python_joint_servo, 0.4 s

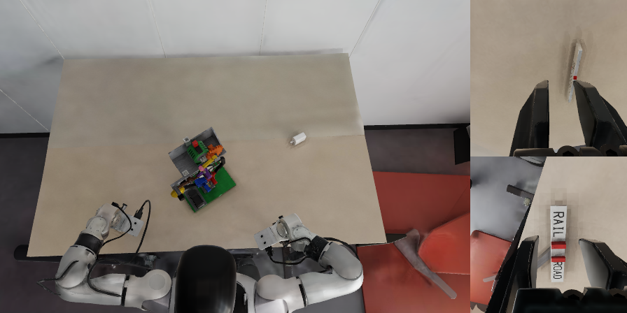R joints -60 -90 74 -38 4 23 59, 189 -189 44, 0 0 -100, 90 44 0, 34. L joints -75 106 -91 -13 6 -5 -59, 206 336 70, 7 18 -98, -94 35 0, 20. Camera 26 -43 1092, 38 1 -92, 4 -100 1
right.servo_j([-1.054, -1.566, 1.295, -0.655, 0.065, 0.404, 1.034])
right.gripper.move(0.034)
left.servo_j([-1.306, 1.855, -1.587, -0.223, 0.113, -0.087, -1.038])
left.gripper.move(0.020)

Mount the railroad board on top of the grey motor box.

right.servo_j([-1.027, -1.529, 1.321, -0.627, 0.026, 0.406, 1.000])
left.gripper.move(0.019)
